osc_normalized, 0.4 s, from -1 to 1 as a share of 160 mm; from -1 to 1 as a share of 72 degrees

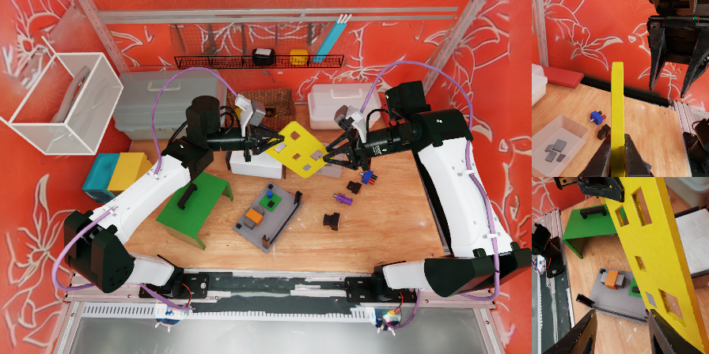R 253 -122 329, 14 82 -55, 92 -31 -24, 35. L 295 -2 337, 15 -98 -14, -96 -18 23, 7. Camera -117 12 845, 51 3 -86, 2 -100 -2

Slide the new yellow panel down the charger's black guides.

[0.005, 0.018, -0.032, 0.055, -0.096, 0.108, 0.23, -0.225, 0.121, 0.090, -0.010, -0.115, -0.105, 1.00]
